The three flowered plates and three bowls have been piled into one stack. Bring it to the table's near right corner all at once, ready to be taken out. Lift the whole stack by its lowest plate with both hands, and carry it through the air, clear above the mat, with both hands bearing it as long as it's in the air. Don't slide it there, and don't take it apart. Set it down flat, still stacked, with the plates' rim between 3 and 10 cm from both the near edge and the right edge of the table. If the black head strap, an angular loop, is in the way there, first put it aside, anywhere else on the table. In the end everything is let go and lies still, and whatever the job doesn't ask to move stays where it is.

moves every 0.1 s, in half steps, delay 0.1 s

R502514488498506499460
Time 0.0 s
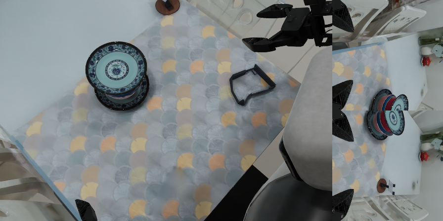C568 R554684389428557540549501587093e629677297 L439685269458558570586501551092e530676193

R504528477495512496460
R504544459492516494460
R504552449492518494465
R504554443491518495480e534474435
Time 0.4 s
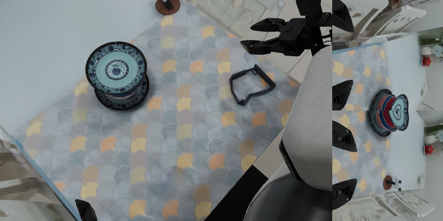C568 R555690385434560546558501582052e629676290 L439685269458558570586501551092e530676193

R508554441490518494489
R514554441491520492500
R512556439491520492500
R508540457492512494500
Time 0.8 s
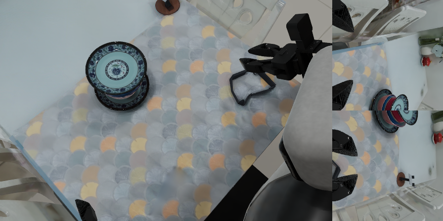C568 R556700375444565552569502572037e636670279 L439685269458558570586501551092e530676193

R505540457492512494500
R506546453492518494500e529470472
R508560441490520494500
R507544458491512495500
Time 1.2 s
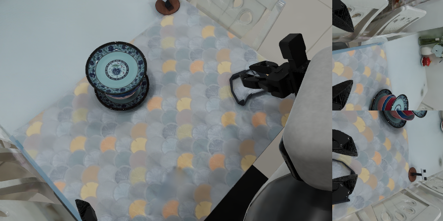C568 R558708367453569555578502563037e641665273 L439685269458558570586501551092e530676193

R502546460491514495500
R505548470492518494500e508492494
R501554462490516494500
R502540473494514495500
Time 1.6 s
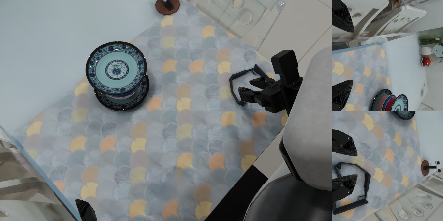C568 R559717360463574557585502553037e643662270 L439685269458558570586501551092e530676193

R498524480497508497500
R498524487495506496500
R500524494495508496500e502510520
R495522496496508499500e505510522
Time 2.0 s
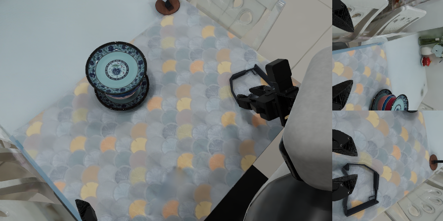C568 R559723357469576557588501547037e642662269 L439685269458558570586501551092e530676193

R496518499498506499500
R497516497497506497500
R497512497497506497500
R496512499e514506530
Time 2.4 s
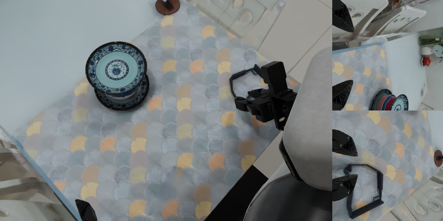C568 R559726357473578557591500542037e642664272 L439685269458558570586501551092e530676193

R497512497498504499500e524504539
R500514500500504497500
R497508497
Re504502508
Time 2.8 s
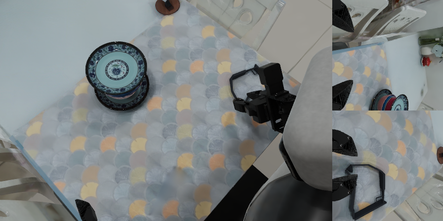C568 R559728357475579557592500540037e643665276 L439685269458558570586501551092e530676193

Re505500510
hold
hold
hold
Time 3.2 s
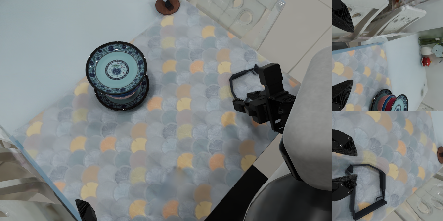C568 R559728357476579557592500539037e644665277 L439685269458558570586501551092e530676193

R498510506
R494518513
R492526519e508512543
R491528523e512512554
R493528520
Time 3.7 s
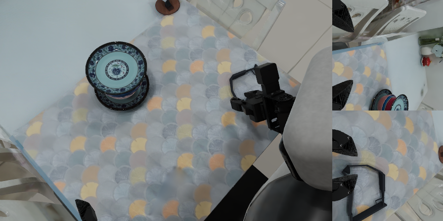C568 R558732359476579557592500539037e644666281 L439685269458558570586501551092e530676193

R494518513
R494514510e512502539
R494512510e516500545
R498514509
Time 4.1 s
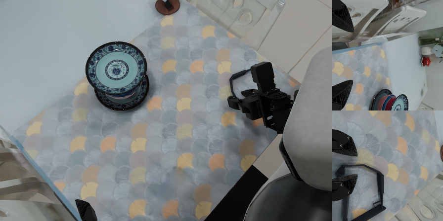C568 R556736362476579557592500539037e645668288 L439685269458558570586501551092e530676193

R496512505
R498510506
R496508507e508500531
R496508507e511498536
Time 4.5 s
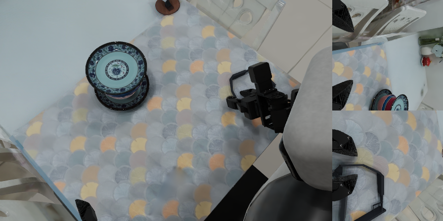C568 R556738363476579557592500539037e646668291 L439685269458558570586501551092e530676193

R498508506
R499504502
hold
hold
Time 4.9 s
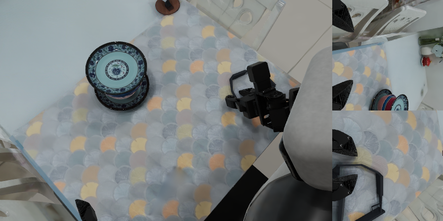C568 R555739364476579557592500539037e647668295 L439685269458558570586501551092e530676193

hold
R499500502500500500463
R499500502500500500463
R500500500500500500473
R501500498500500500492e508496515
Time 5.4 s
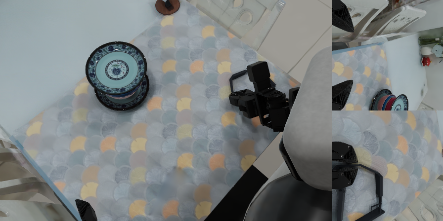C568 R555739365476578557592500539006e647668296 L439685269458558570586501551092e530676193

Re509496518
hold
R498490499
R500482500
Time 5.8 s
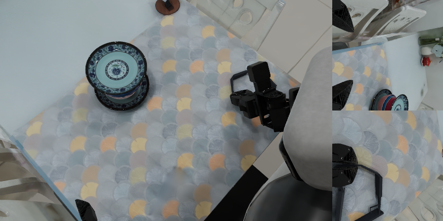C568 R556739364476579557592500540003e648667297 L439685269458558570586501551092e530676193

R499464502
R502452501
R500450503
R502456504
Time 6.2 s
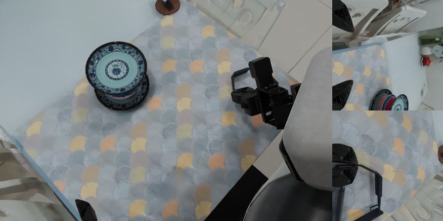C568 R555732364476579557592500539003e648667298 L439685269458558570586501551092e530676193

R500476503
R502490501
hold
hold
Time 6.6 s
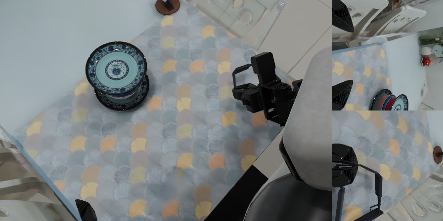C568 R555728364476578557592500539003e649667298 L439685269458558570586501551092e530676193

hold
hold
hold
hold
hold
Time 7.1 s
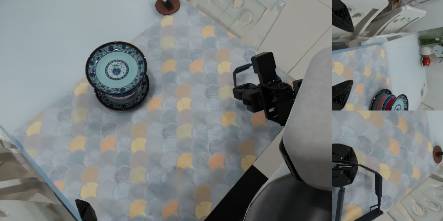C568 R556728365476578557592500539003e649667299 L439685269458558570586501551092e530676193

hold
R495500506500492500498
R491500513500486500498
R485498530500476500498
R480498538500470500498
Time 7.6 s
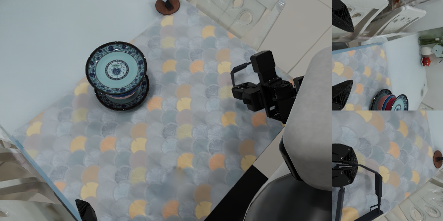C568 R554728365471579554589501546003e651666303 L439685269458558570586501551092e530676193

R480494551503466500498
R477494552503464500498
R479496553503464497498
R479496550501464498498
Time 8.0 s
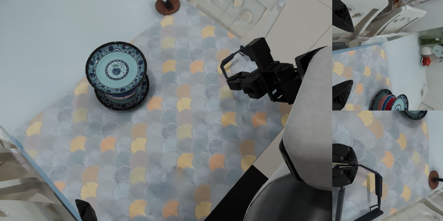C568 R549728373458579545574501567003e653661318 L439685269458558570586501551092e530676193

R479494550503462500498
R481496550504462498498
R482500545501464498498e493466567
R482502540501464498498e491468560
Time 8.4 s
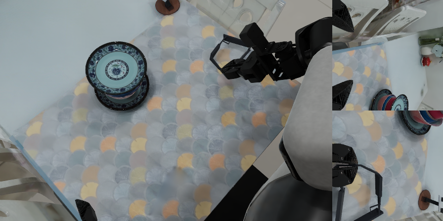C568 R544727381447579532553501585003e653654335 L439685269458558570586501551092e530676193

R485504537501464498498
R486504535503464500498
R488508532503464500498
R491512526501462498498
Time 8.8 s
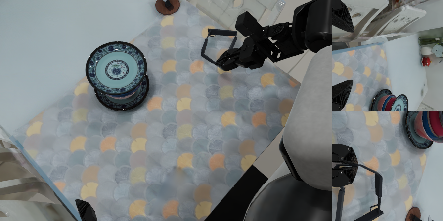C568 R540728387440578517528500596003e651647346 L439685269458558570586501551092e530676193

R493514523501462498498
R493514523501464498498
R494518519501464498498
R496518517501464498498
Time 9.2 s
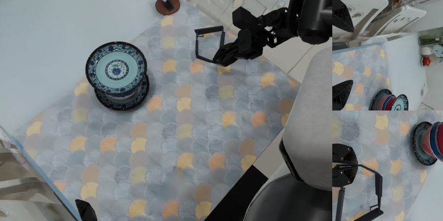C568 R538731390438578498497500600003e647644353 L439685269458558570586501551092e530676193

R498524514501478498498
R498524512500494500498
R499522502
R497516503500498500498
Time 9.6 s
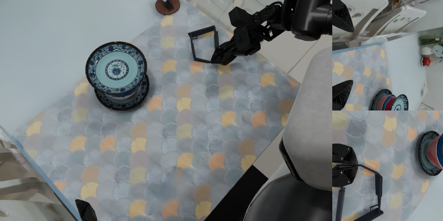C568 R538735392439579492488500599003e643645355 L439685269458558570586501551092e530676193

R497512503
R497510503
R499512502
R499512502500498500498
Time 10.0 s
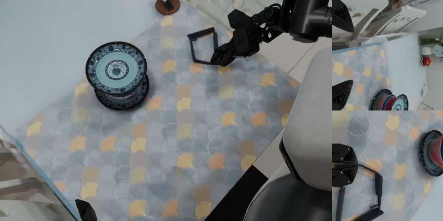C568 R538737392439579492487500599003e642646355 L439685269458558570586501551092e530676193

R499510502
R499506504
hold
hold
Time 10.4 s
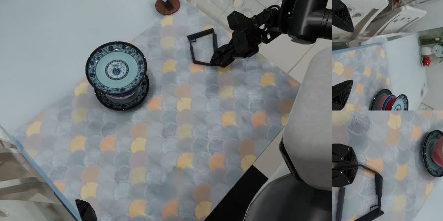C568 R538739392439579492486500599003e641647355 L439685269458558570586501551092e530676193

hold
hold
R498500499500498500519 L500500500500500500460
R498500499500500500519 L500500500500500500460
R500500500500500500515 L500500500500500500460
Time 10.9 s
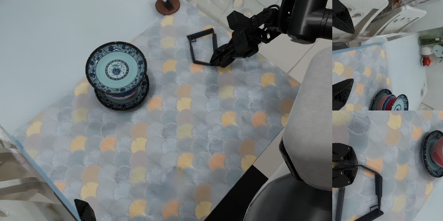C568 R538739392439579491485500599010e641648355 L439685269458558570586501551080e530676193

R500500500500500500506 L500500500500500500460
L500500500500500500464
L500500500500500500474
L500500500500500500486
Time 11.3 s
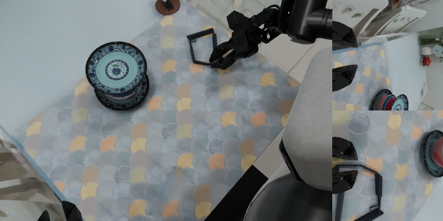C568 R538739392439579492486499599020e641648355 L439685269458558570586501551030e530676193

L500500500500500500495
hold
hold
hold
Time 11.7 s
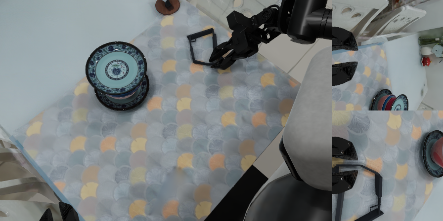C568 R538739392439579491486500599020e641647355 L439685269458558570586501551021e530676193

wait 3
R504494501 L501504508499504504500
R509488502 L501510517498510512500
R512478505504496501500 L507522529496518517500
R513474503509492502500 L509532536493522523500
R509472502517484504500 L510536540494524526500e511474447
